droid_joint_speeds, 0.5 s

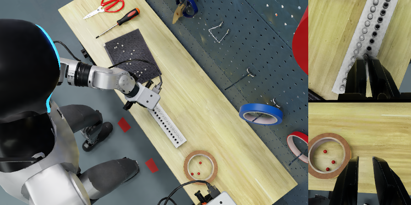R joints -6 -36 -20 9 16 36 33, 264 -324 102, 70 7 -71, 10 -99 -1, 17. L joints -33 19 -40 7 10 45 -32, 256 12 30, 30 -43 -85, -90 -43 -10, 5. Camera 144 -193 873, 15 23 -96, 85 -53 0

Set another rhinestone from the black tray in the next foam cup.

[0.00, 0.00, 0.00, 0.00, 0.00, 0.00, 0.00, 0.80, -0.02, 0.00, -0.02, 0.00, 0.00, 0.02, 0.00, 0.76]
